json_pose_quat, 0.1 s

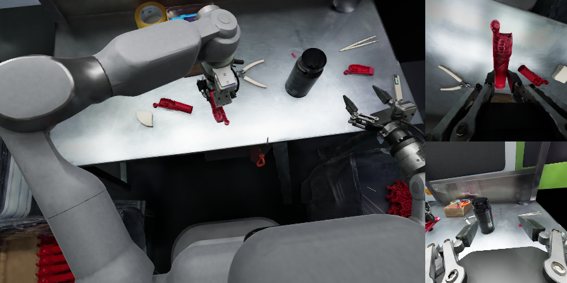R 421 -346 173, 94 23 -25, 23 -97 -1, 88. L 485 40 77, 0 1 -100, -24 97 1, 25. Camera 112 81 849, 30 -3 -95, -10 -100 0
{"right": {"position": [0.421, -0.346, 0.173], "rotation": [0.077, -0.787, -0.089, -0.606], "gripper": 0.088}, "left": {"position": [0.485, 0.040, 0.077], "rotation": [0.003, -0.122, 0.993, 0.003], "gripper": 0.025}}

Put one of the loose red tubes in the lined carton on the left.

{"left": {"position": [0.474, 0.058, 0.078], "rotation": [0.002, -0.136, 0.991, -0.003], "gripper": 0.000}}
